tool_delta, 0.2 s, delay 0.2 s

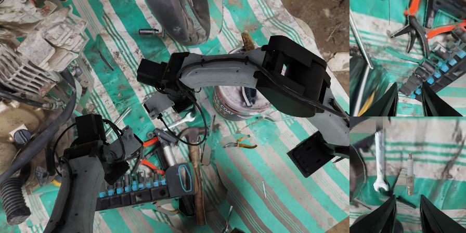R 9 800 210, 1 100 -1, -56 1 83, 35. L -171 760 16, 0 100 -2, 71 -1 -70, 35. Camera 862, 0 98 20, 100 0 0

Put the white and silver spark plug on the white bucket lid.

R499498504501499499499 L502501502500500501499
